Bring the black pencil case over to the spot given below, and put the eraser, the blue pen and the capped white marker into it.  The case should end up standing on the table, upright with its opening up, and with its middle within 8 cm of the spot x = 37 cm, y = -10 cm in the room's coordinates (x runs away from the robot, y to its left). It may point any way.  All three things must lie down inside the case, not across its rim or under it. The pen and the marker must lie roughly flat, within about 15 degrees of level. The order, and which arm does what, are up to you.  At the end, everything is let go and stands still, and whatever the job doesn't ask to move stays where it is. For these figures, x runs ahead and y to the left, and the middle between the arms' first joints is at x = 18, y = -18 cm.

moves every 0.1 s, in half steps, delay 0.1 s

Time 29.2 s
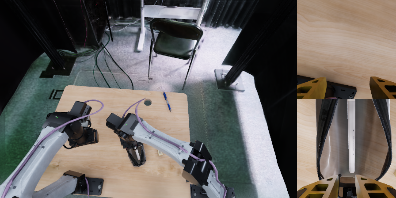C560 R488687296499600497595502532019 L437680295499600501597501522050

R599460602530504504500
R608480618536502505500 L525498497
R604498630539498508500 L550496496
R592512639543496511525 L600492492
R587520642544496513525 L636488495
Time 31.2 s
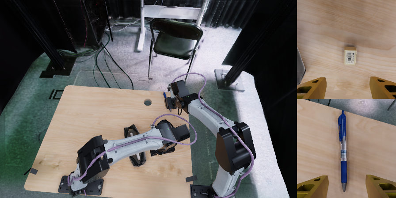C560 R539694357488587549597500525043 L520694289500600500598500522050

L507516497
L505516497
L503516496
L503514496
L503508496
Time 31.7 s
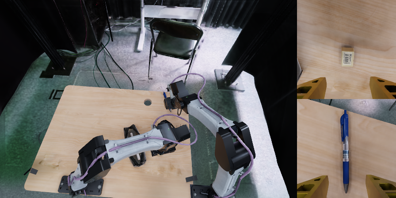C560 R539694357487586549597500525043 L521695289500600500597500522050

hold
L504496501
L504496503
L502496502
hold
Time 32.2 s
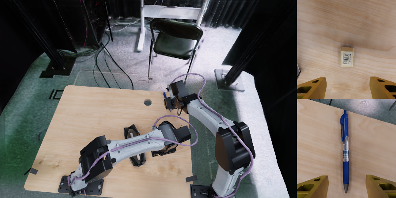C560 R539694357487586549597500525043 L522696289500600500598500522050

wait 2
R500514500 L498514502
R500528500 L498530502500502502500
R498550502 L496554501500504502500
R495566505 L492574500499506504500
R493568507 L492576500499508504500
R492558509 L498566502502508500500
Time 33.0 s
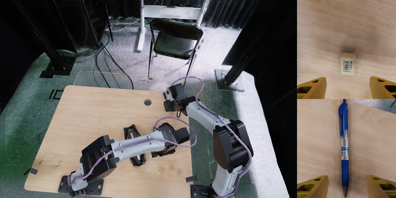C560 R539702356488587547597500525043 L521703289498600500598502522050

R491530513506498501500 L501540504502508498500
R493508515507500504500 L502522502503506496500
R493498513507500504500 L500512502502506498500
R496498509 L496510501
R497500505 L492508500
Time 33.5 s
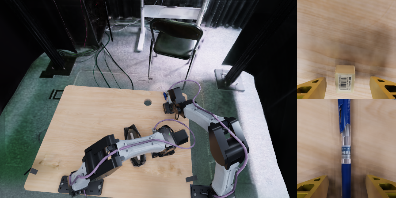C560 R538707356487587548597500526043 L522708289500600500598500520050

R497500505 L490510500
R499500504502500500460 L492508500502504502460
R500502502500500500460 L494506501502502502460
R500504500500500500479 L500500502502500500469
R500504500500500500491 L500500500500500500481
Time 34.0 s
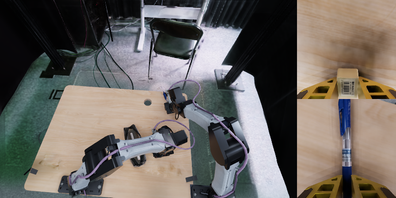C560 R538707357487586549597500526009 L521709289499600500598501518020

R500504500500500500491 L498500500500500500481
R500504498498500500491 L498500500500500500481
L498478500
L500458500500502500490
L481406502500520500490
L467356503500536498490
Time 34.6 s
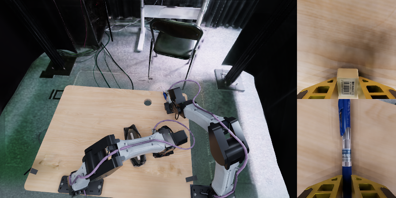C560 R538707357487586549597500526009 L521709289498600500599502517020

L422334511501554496490
L383330515501566496490
R501482496 L343368521500570500490
R499462496 L320414520499570506490
R477428461490500498491 L315454515496574509490
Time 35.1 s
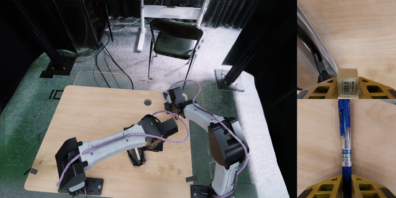C560 R538707357487586549597500526009 L504683292502600502599498484020

R458394428484500497491 L323468515497576505490
R434374386478502498491 L325476515498580502490
R423360368478504499491 L321480516500584498490
R431370361476510499491 L319490516500588498490
R442388357474512497491 L321498516500590498490
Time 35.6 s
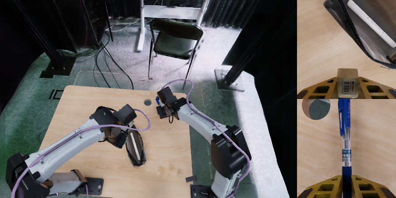C560 R524694340486592536595503530009 L467679297499600500585501447020

R450404355471516492491 L354504513500584498490
R453410353471516492491 L388504508500576498490
R447406350473516492491 L442500502501558496490
R446408344471516494491 L480496500501540494490
R441414339469516494491 L500492500503524495490
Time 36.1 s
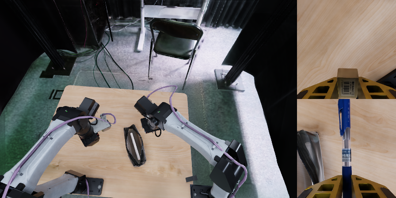C560 R506679313489598519596505529009 L440681300497600499560501420020

R442430335465516491491 L504490501503512495490
R457462361468516489491 L504492499503506495490
R477488385470516486491 L502492500503502495490
R503494433478516487491 L504492499503500495490
R514488472489514492491 L504492499503498495490
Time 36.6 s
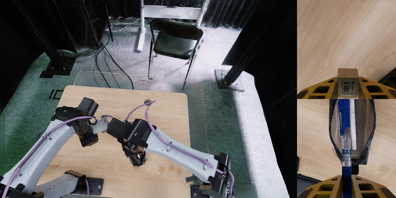C560 R490671285491600503596508527009 L440681300498600500553501415020

R518482493495510497491 L504496499
R515480499498508500491 L504498501
R512480500
R512480502
R510480502
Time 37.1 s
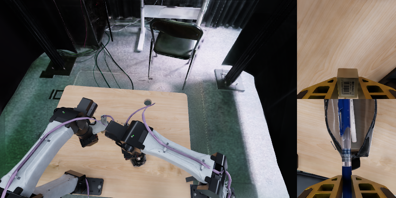C560 R491671283494600499597506522009 L440680299500600501553501415020

R508482502
R506486501
R504488501
R502490500
R500490500
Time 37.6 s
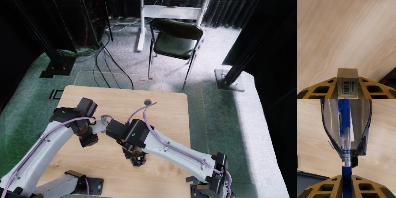C560 R492670283495600498598505520009 L440680299500600501553501415020

R500490500
R500494500
hold
hold
hold
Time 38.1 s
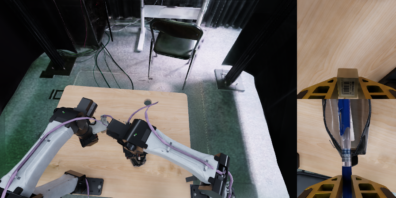C560 R492669283494600499598506520009 L440680299500600501553501416020

hold
R498520508500498498491
R497536516499498496491
R494564529497498493491
R492592539496498491491
R489616545493498486491
R487632544491496484491
R486620538493496486491
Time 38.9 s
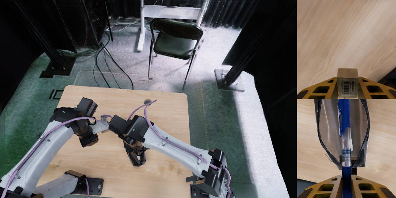C560 R492677289495600498598505519009 L440680299500600501554500416020

R490604531494494489491
R494572519495494493491
R496550509497494493491
R500540502497496493491
R502538498495496493491
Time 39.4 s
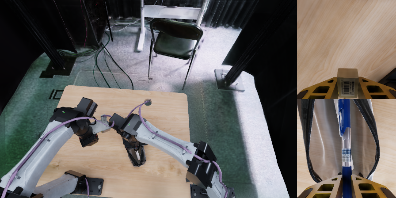C560 R490687294498600497598502519009 L441680300500600501554501416020

R502538498495496493491
R502538498495496493491
R505536497495498493514
R505526497497498493510
R502512498498500498507
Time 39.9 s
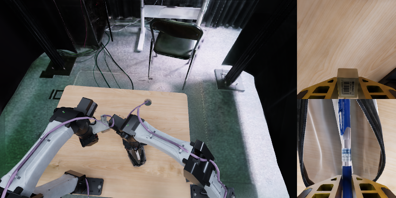C560 R490691294501600495598500521015 L441680300500600501554501416020

hold
hold
hold
hold
R502482498
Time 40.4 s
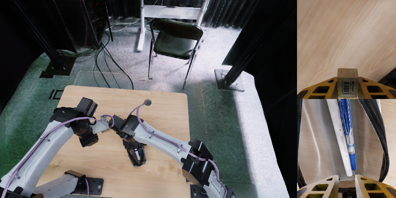C560 R490692294501600495598500521019 L441680300500600501554501416020

R504464499
R536436501504500501500
R568412506509500504500
R613408509513500505500
R640406514519500508500
R647420518522498511500 L535500497500506500490
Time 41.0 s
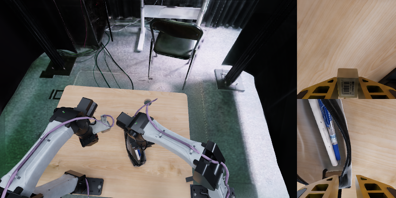C560 R505683294502600496598499519019 L441680300500600501554501416020

R643440521524496511500 L572502496500514500490
R636454524524494511500 L626502493500522500490
R634460523525494509500 L659504492500524500490
R640460525525492509540 L675504493502522498490
R646460524525490509540 L679504494502520498490
